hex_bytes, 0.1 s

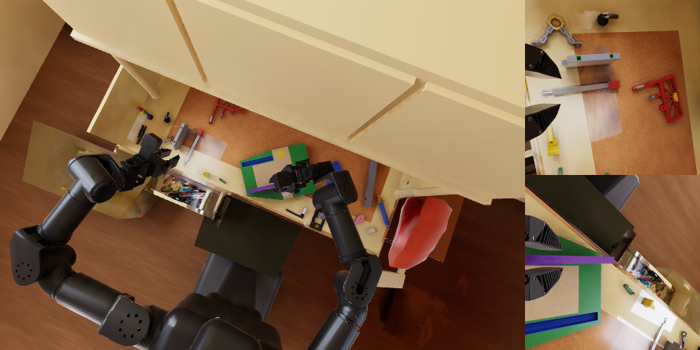R 49 990 77, -55 82 -14, -24 0 97, 21. L -340 974 187, 27 87 41, 83 1 -55, 30. Camera 1126, 0 99 12, 100 0 0

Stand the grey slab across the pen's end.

800800800800800800C528167C782682080C7D8AF2
